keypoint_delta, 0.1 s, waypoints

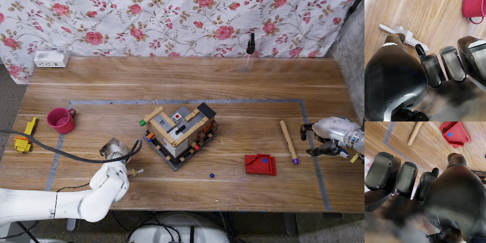R 379 770 350, -26 97 -2, 9 0 -100, 30, tips 1 -151 239, 2 -191 240, 9 -150 145, 31 -152 139, 49 -153 126. L -251 959 352, -50 86 -8, 0 8 100, 26, tips -33 153 225, -31 189 223, -17 159 128, 3 163 122, 21 171 111. Camera 1041, 0 87 49, 100 0 0

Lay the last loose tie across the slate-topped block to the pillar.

R500500500500500504501500495t500499500i500502500m500500500 L500495503500500507499500498t500501500i500499500
